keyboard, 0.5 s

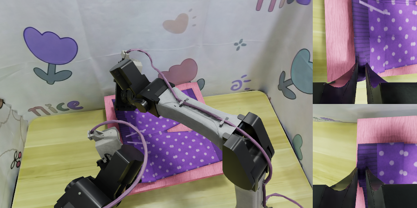R -126 664 437, -47 69 55, 88 40 25, 12. L -75 673 218, 5 73 68, 93 -28 23, 12. Camera 834, 0 84 55, 100 0 0

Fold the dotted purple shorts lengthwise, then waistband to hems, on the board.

R> a11 f14 s3 x12 L> a12 f13 s3 k1 e1 j3 x12
